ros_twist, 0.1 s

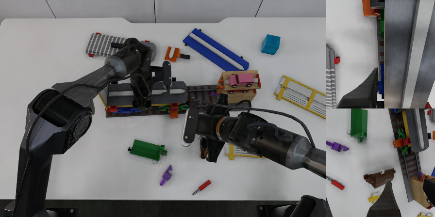R 236 -109 176, 37 19 -91, 92 -19 33, 55. L 386 70 73, 0 2 -100, -100 -4 -1, 99. Camera 11 5 845, 38 0 -92, -2 -100 -1

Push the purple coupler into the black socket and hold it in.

right_twist: {linear: {x: -0.087, y: 0.127, z: -0.094}, angular: {x: -0.52, y: 0.16, z: 1.04}}
right_gripper: {position: 0.055}
left_twist: {linear: {x: 0.011, y: 0.008, z: 0.055}, angular: {x: -0.03, y: -0.06, z: 0.01}}
left_gripper: {position: 0.099}
